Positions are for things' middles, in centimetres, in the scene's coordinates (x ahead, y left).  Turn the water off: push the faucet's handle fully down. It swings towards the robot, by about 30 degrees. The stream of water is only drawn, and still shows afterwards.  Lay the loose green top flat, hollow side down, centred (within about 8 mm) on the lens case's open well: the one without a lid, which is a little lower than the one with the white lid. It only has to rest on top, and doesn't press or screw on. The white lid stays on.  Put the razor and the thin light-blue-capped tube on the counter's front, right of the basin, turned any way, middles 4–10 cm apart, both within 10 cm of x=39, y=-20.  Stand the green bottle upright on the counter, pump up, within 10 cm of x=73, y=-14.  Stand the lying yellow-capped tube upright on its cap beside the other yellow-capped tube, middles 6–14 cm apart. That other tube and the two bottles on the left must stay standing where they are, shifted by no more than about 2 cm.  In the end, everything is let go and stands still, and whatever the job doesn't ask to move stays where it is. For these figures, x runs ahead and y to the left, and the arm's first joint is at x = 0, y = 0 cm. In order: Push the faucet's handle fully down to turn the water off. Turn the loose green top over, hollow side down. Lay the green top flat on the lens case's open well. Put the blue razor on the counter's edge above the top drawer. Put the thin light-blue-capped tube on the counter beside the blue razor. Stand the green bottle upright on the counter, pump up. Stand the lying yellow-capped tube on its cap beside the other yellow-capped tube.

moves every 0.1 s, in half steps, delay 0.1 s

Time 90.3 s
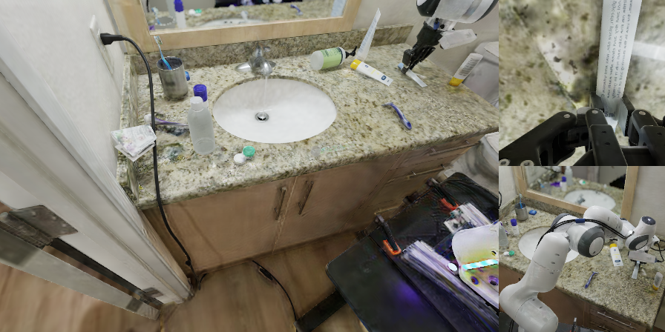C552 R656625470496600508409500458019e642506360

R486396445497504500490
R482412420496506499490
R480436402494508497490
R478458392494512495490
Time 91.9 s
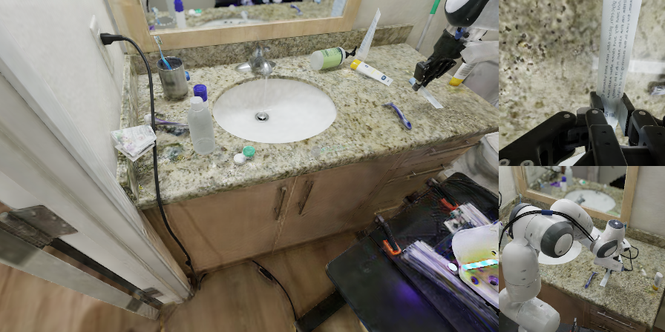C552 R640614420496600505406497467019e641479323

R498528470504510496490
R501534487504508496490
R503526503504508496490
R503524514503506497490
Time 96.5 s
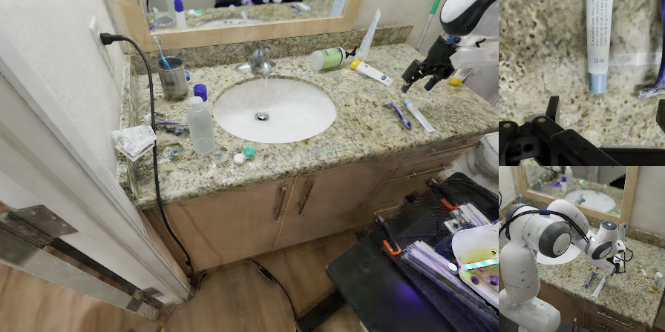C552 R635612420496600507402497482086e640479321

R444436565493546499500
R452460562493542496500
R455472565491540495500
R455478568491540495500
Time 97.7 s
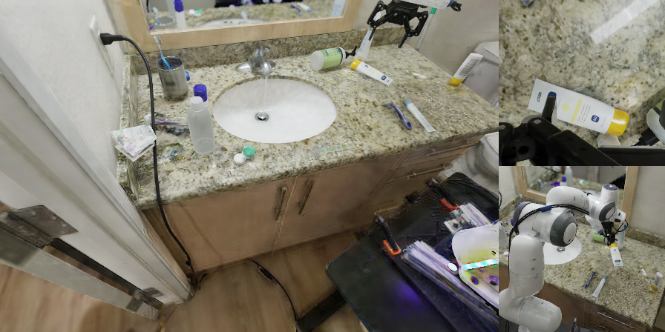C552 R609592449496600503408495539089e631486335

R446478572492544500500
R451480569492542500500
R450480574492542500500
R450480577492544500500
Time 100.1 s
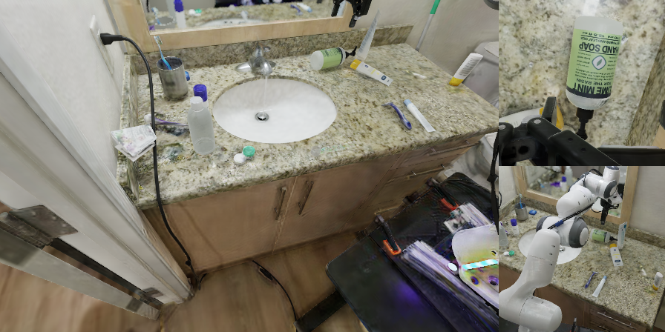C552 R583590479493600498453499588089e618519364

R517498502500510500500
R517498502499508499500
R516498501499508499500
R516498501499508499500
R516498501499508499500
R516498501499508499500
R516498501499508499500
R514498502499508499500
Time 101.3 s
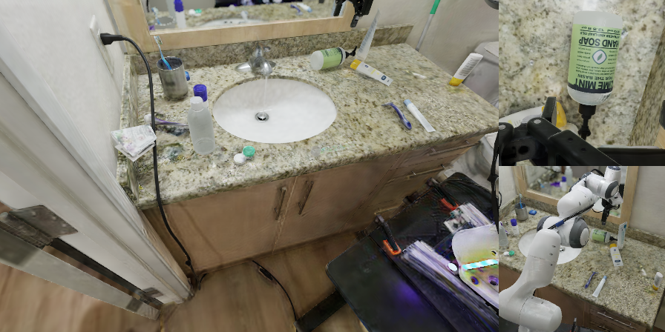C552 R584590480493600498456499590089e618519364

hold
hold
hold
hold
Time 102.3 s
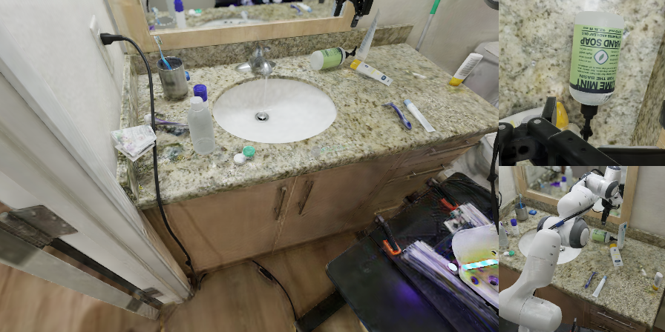C552 R584590479493600497457500590089e618520365

R493582504501506501500
R490594507504508501500
R486598506506508503500
R483568503504506504500
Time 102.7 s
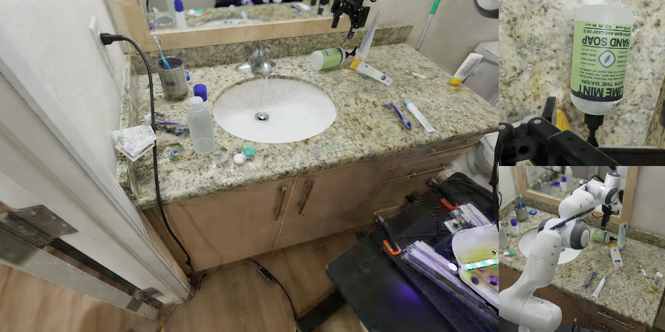C552 R585601480494600496459501591089e618523366

R483560501504506504500
R482550502504506504500
R482548502504506504500
R480548501503504506500
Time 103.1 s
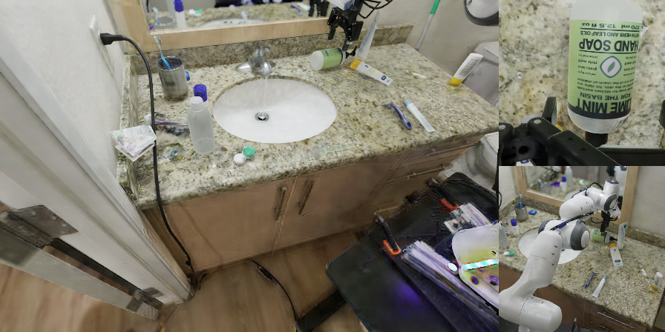C552 R585611480495600496462502592089e617526367

R482542502504504507500
R482536502504502507500
R484524502506502505500
R484520499504502504500
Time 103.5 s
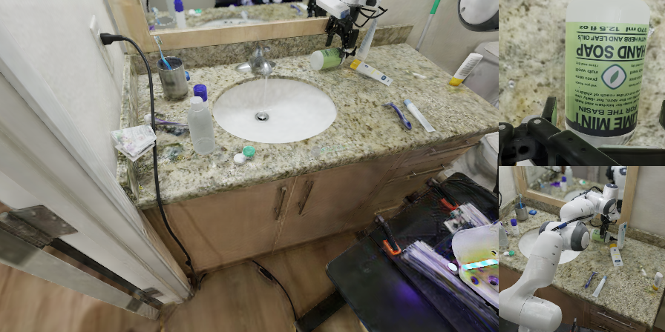C552 R584617480495600496463502593089e616528368

R484518499503502506500
R484516499503502506500
R486518500504502507500
R484520502506500505500
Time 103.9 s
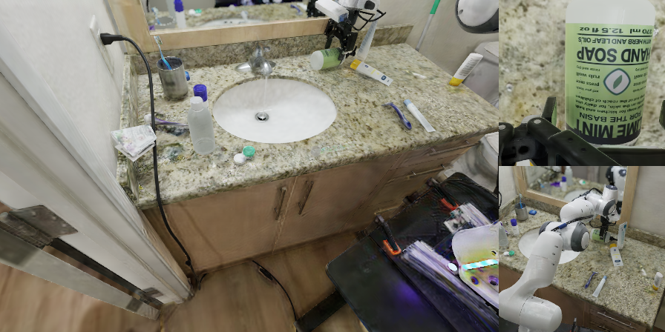C552 R584619480495600496463502593089e616529368

R484518502506500505500
R484514499503500506500
R484508499503500506500
R486504500503500506500
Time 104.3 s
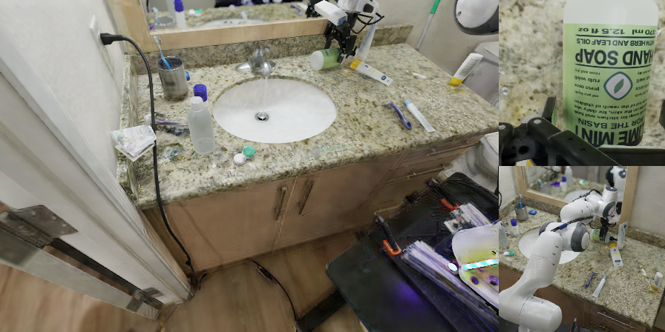C552 R584621480495600496463502593089e616530368

R486502500503500506500
R486502500503500506500
R486502500503500506500
R486502500503500506500
R486502500503500506500
R487502502504500504500
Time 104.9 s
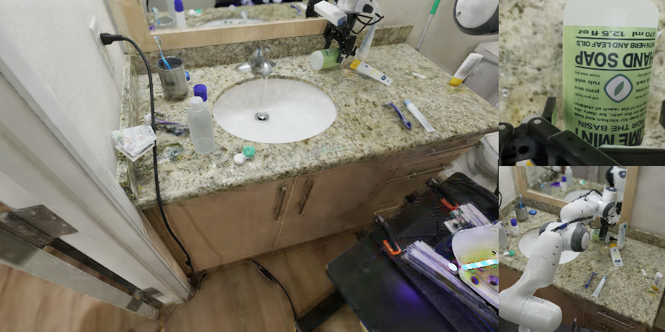C552 R583622480494600496463501593089e616530368

R493502499
R497500497
R498498496
R500496494
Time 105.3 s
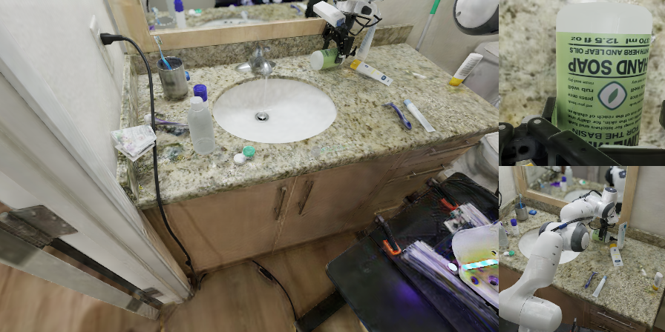C552 R582622480493600498463500593089e615530368

R500496494
R500496494
R500496494
R500494494
R500494494
R500494494
R500494494
R500494494
R500494494
R500494494
R501494496
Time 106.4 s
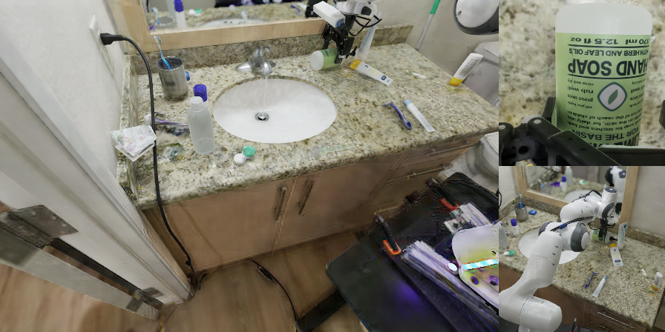C552 R582623480493600498464499593089e615529368

R501496496
R501496496
R501498496
R503498491
R504498487
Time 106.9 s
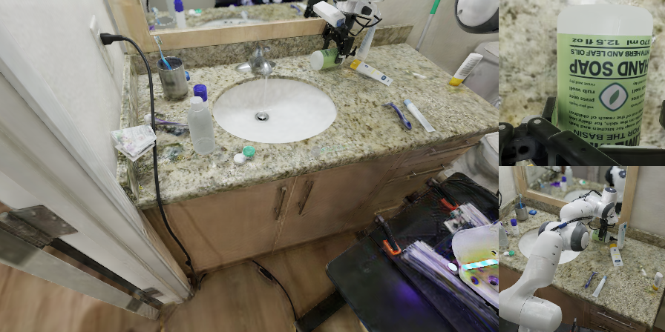C552 R582622480493600498464499593089e615529367

R504496487
R504496490
R504494493
R503496494
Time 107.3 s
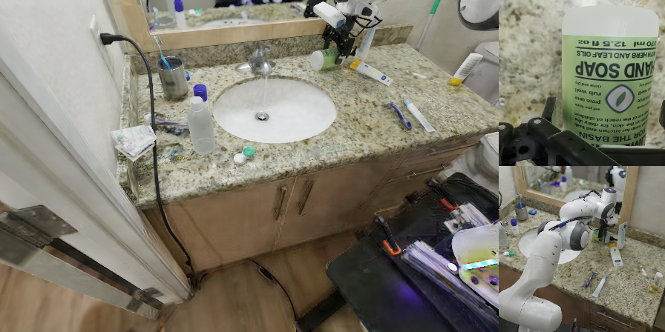C552 R582623479493600498464499593089e615527367

R501496496
R500496497
R501496499
R501496499
R501496499
R501496499
R501496499
R501496499
hold
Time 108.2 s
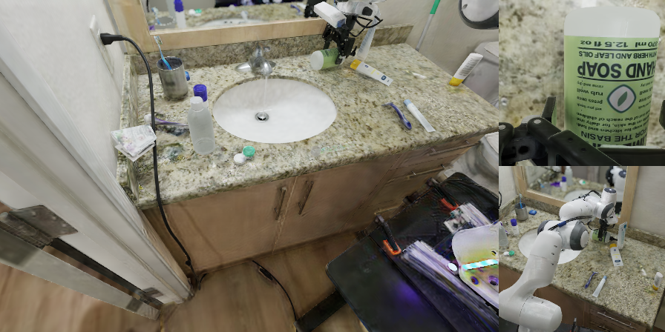C552 R582622479493600498464499593089e615527367

hold
hold
hold
hold
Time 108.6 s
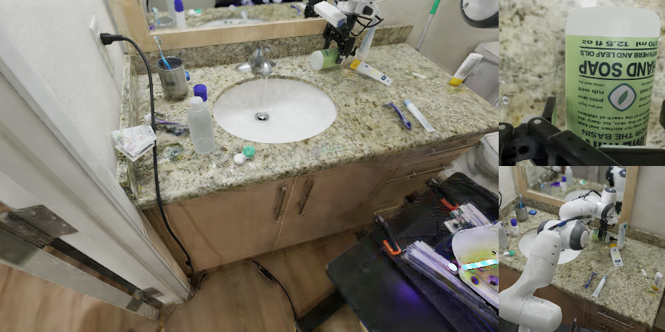C552 R582622479493600498463499593089e615526367

R500500500500500500460
R500500500500500500460
R500500500500500500460
R501500501500500500460
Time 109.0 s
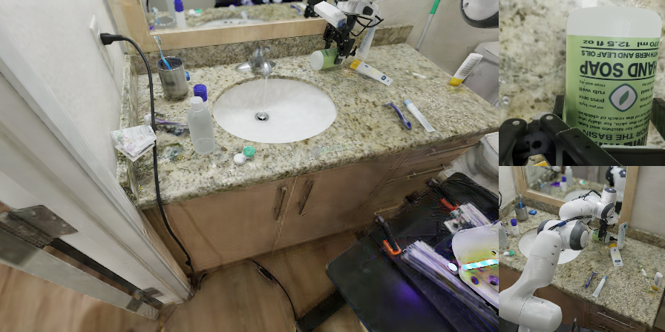C552 R582622479493600498463499593071e615526367

R501500501500500500460
R501500501500500500460
R489480498500500500460
R476460496
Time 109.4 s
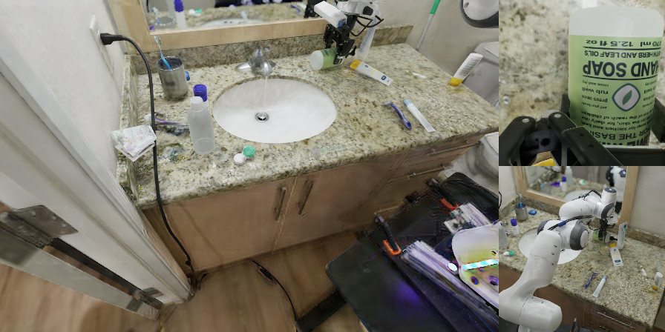C552 R582622479493600498463499593067e615526366

R460428487505498491490
R447400478508496483490
R456404465513492468490
R476420453517490456490
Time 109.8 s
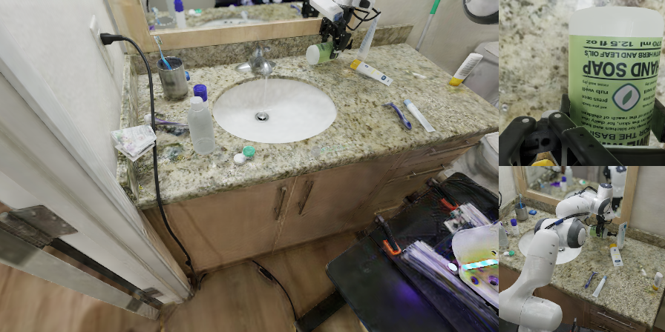C552 R576614478495600502460496591067e612523364

R497444448520490450490
R508460450522490447490
R516468466528490450490
R518470475531490450490
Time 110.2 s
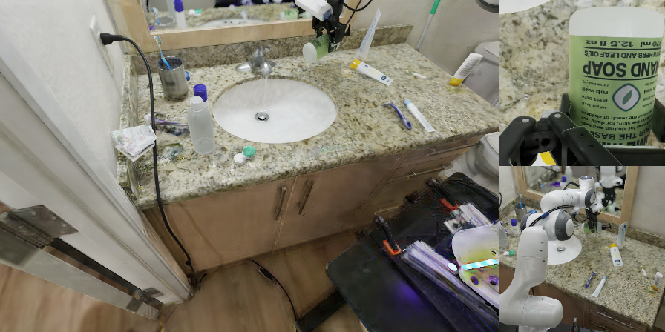C552 R571607471516598511452499587066e604515355

R518470487534488452490
R517468494538488454490
R516468501540488455490
R514466505541486456490
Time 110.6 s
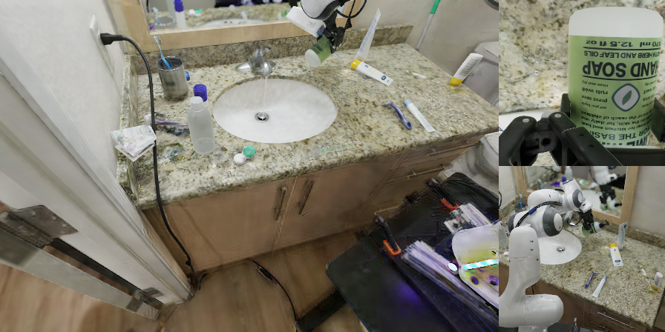C552 R573605467537589526445499583066e597511346

R512468511543486458490
R509466517544484459490
R508466521544484459490
R505468527544484459490
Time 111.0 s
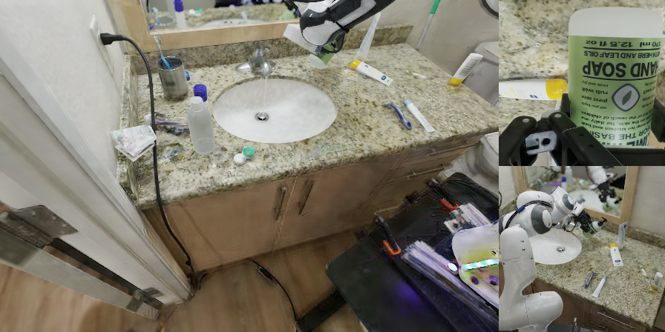C552 R575603466552574543438497578066e591510339

R502470532547482459490
R498470537548480457490
R494470538548480457490
R488468539550480456490
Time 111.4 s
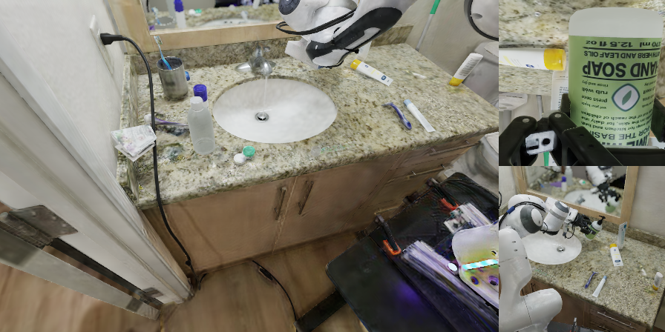C552 R578602467560555558432497573066e585512333

R484466540550478456490
R480464542550476456490
R476468540547476459490
R473472540545476460490
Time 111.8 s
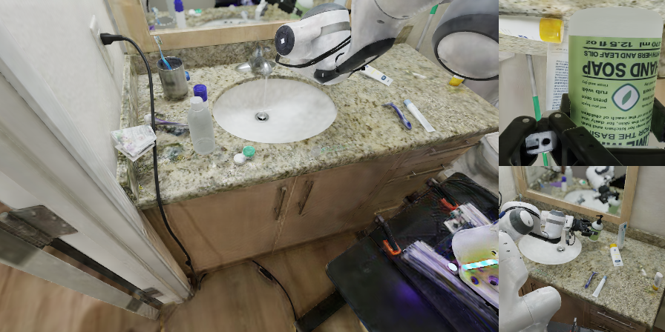C552 R581601468564531570426499568066e577519328

R469482536537480472490
R464490532530484479490
R461490529524486487490
R458484530521488489490
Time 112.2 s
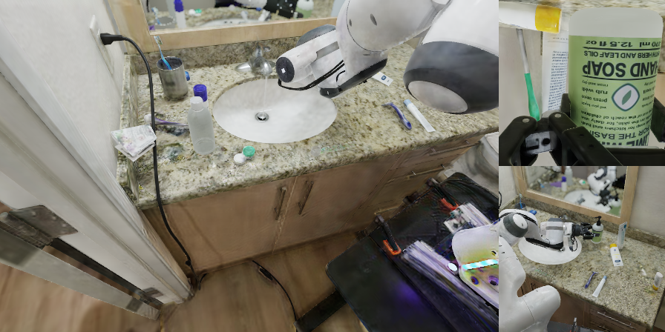C552 R583604469563516576423501564066e572527326

R457480531520488491490
R454480531517488491490
R456484530517488491490
R456486530515488492490
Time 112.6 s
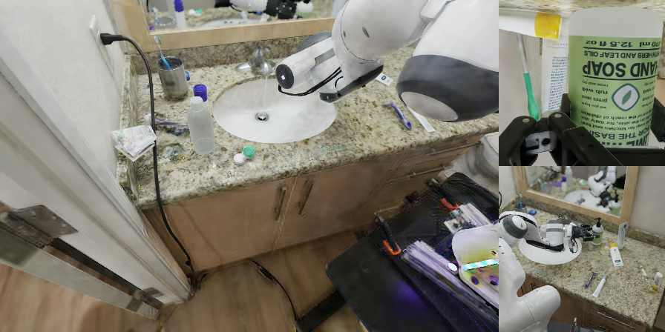C552 R583606469563514576423501564066e571530326

R457484528517488494490
R457480528517490494490
R456476530515490495490
R456474530514490494490
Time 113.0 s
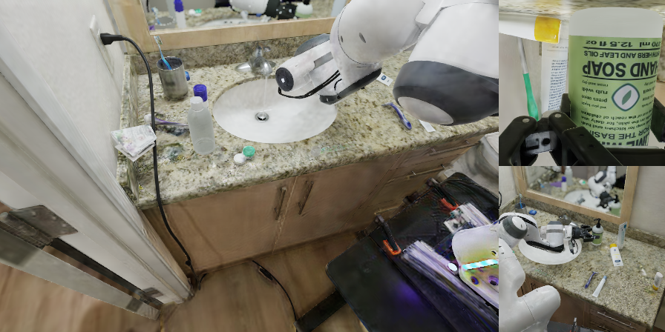C552 R583608469563513577423502563066e571531326

R457474528514490494490
R460476528514490494490
R460476528514490494490
R460476528514490494490
R460476528514490494490
R460476528514490494490
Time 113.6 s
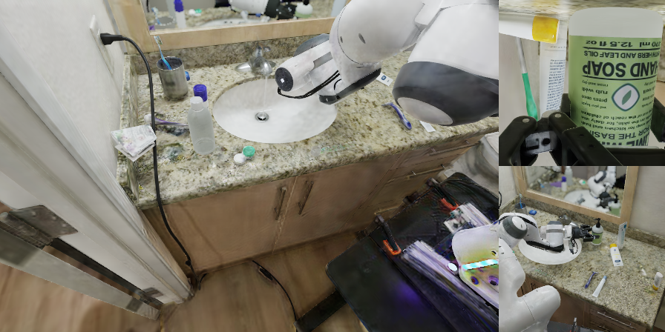C552 R582607470562513577422501563066e571532326

R465478525513492495490
R474480519511494497490
R483486512508498497490
R492488506506498497490
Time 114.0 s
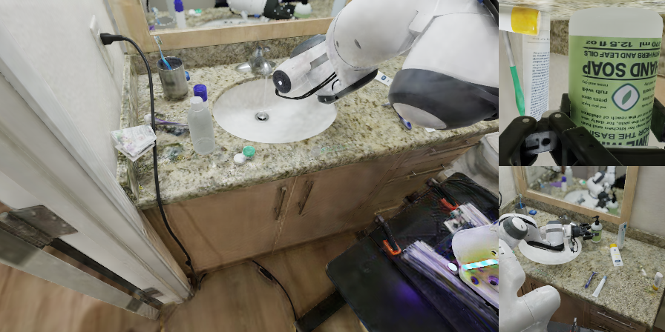C552 R578606472560509580420500560066e570533327

R493488504
R494488503
R494488503
R493490502
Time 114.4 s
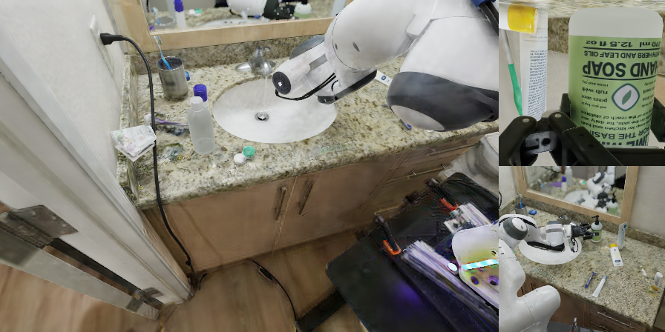C552 R578606473559508580420501559066e570534327

R493490502
R493490502
R493490502
R493490502
R496492502
R497494500
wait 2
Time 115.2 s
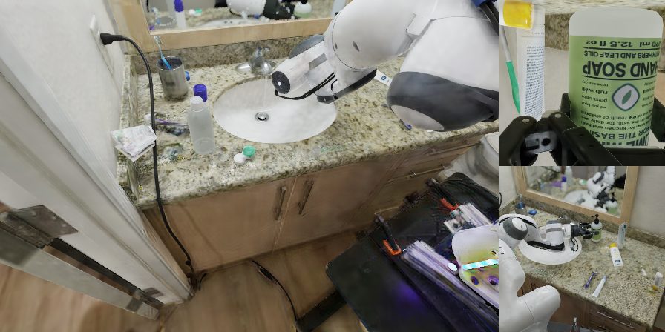C552 R577605473559507580419500559066e570534327

R501502499
R500506500
R499510499
R499514499
R499516499
R499518499
R499518499
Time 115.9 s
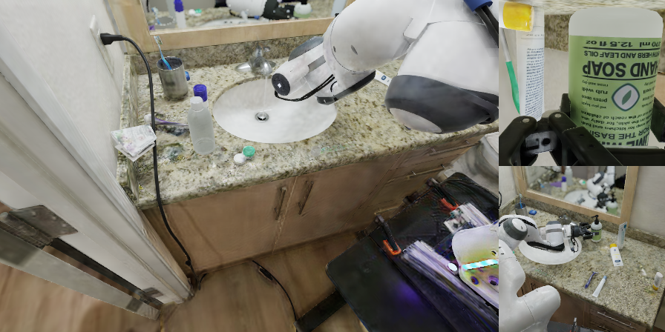C552 R577606473559506581419500559066e570535327

R499518499
R501520499
R501520499
R501518499
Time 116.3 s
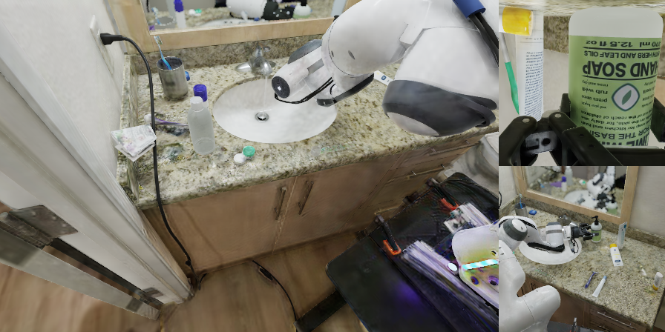C552 R577607473559505581419500559066e569537327

R501514499
R500512497
R500510497
R500510497
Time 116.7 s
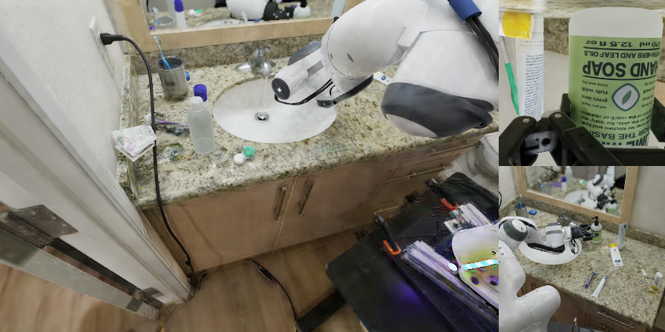C552 R577608473558505581419500559066e569537327

R500510497
R501510499
R501508499
R501506499
R503506497
R503506497
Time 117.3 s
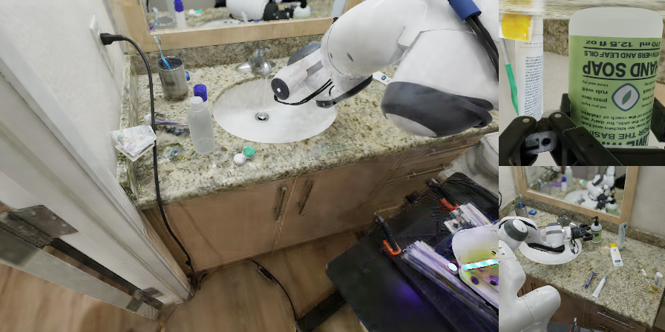C552 R577608473559505581419500559066e569538327

R501506496
R501506496
R501506496
R503506497
R503506497
R503506497
R503506497
R503506497
R503506497
R503506497
R501504496497502503523
R501504496497502503523
R501504496497502503523
R500504497497502503516
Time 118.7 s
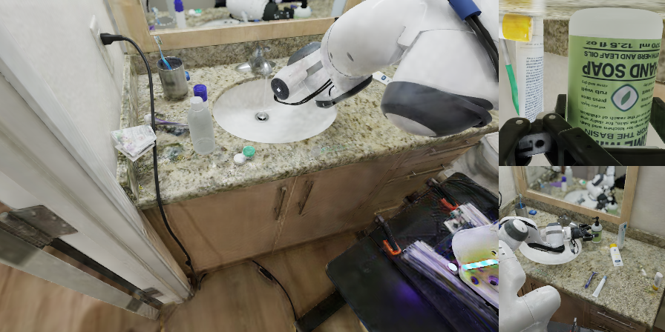C552 R577609473559506581419500559077e569538328

R500502497499502501507
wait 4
R494478489
R488456481
R478418465
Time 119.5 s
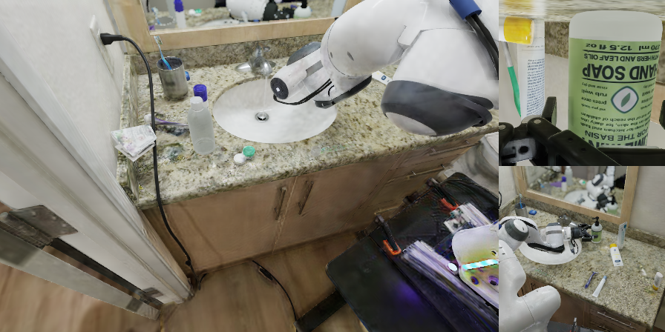C552 R577608473560506580420499560089e570537327

R470390450
R485370431489490498500
R503366418479482496500
R536388413469470495500
